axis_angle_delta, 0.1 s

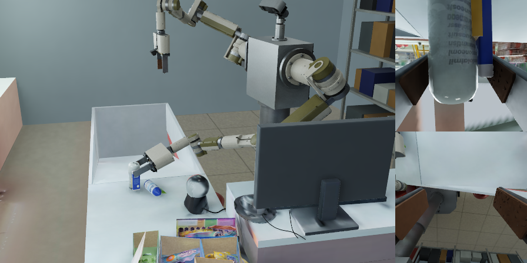R 427 -370 451, -1 1 -100, 0 -100 -1, 84. L 660 -22 91, 93 6 -37, -6 100 1, 61. Camera 984 1680 894, -32 -88 -34, -94 34 0

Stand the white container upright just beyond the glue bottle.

right rotation: -0.69 0.49 -0.54 0.1
left position: 0.0 0.0 -0.6; rotation: -0.90 -0.39 -0.20 0.1; gripper: 5.0
